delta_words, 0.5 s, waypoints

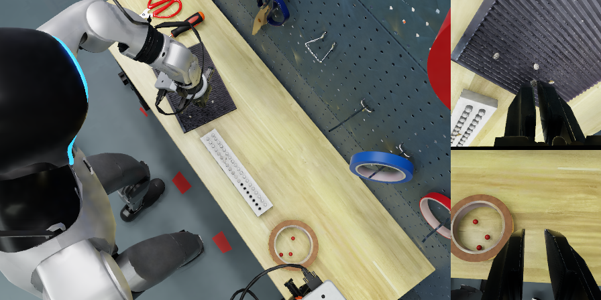R 171 770 -47, 55 71 43, 61 1 -79, 17. L -52 840 355, 17 99 -1, 37 -6 93, 5. Camera 873, 0 96 28, 100 0 0

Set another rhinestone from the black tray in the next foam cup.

R right 0 tipaway 0 close 1 L up 22 near 7 tipnear 15 ccw 45 tipright 2 close 5
